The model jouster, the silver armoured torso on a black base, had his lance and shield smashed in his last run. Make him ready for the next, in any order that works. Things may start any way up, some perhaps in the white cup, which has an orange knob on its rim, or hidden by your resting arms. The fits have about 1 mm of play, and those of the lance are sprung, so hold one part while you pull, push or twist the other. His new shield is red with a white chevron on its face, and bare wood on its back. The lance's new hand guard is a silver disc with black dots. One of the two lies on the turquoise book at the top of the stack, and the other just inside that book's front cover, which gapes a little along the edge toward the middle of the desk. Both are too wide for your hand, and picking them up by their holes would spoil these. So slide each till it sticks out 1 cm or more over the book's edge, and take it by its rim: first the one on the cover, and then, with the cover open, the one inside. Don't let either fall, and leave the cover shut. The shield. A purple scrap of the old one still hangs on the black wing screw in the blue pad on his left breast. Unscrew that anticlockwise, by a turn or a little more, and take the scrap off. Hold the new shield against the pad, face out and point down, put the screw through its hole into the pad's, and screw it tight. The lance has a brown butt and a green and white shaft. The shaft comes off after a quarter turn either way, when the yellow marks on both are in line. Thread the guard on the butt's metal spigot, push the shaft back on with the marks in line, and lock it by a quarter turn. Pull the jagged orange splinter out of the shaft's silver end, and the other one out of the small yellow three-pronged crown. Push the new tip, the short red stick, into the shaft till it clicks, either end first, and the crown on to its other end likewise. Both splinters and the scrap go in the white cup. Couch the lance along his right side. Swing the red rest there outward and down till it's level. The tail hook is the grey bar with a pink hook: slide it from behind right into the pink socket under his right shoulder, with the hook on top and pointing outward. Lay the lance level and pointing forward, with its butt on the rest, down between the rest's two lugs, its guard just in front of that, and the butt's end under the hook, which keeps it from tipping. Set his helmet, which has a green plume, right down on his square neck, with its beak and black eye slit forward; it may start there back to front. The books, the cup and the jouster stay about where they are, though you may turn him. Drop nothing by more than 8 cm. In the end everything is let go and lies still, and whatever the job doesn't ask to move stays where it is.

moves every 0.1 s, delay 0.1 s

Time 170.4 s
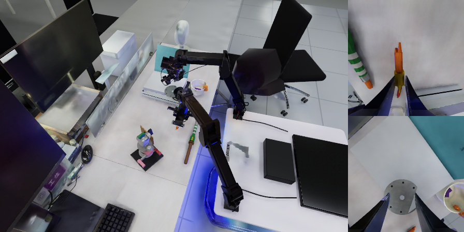C551 R495722492476593527582504557051 L506743434489599505403488523020

R519488458508488524500 L504486499516487470490
R518491456506489525500 L505482501517487470490
R517492455505489526500 L505481502518487470490
R516495452502489527496 L504479502518487471490
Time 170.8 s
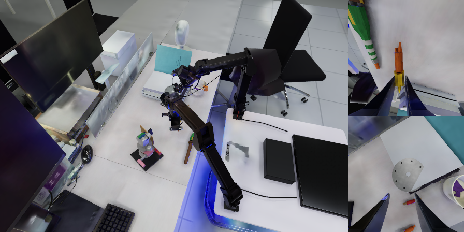C551 R505721475449581527568519571051 L506740432522595524402522505020

R515496452501490527500 L504478504519487471490
R513498451498490527486 L503477504520488470490
R512499450496491527488 L503476504520489470490
R510502451493491526493 L502476503520490471490
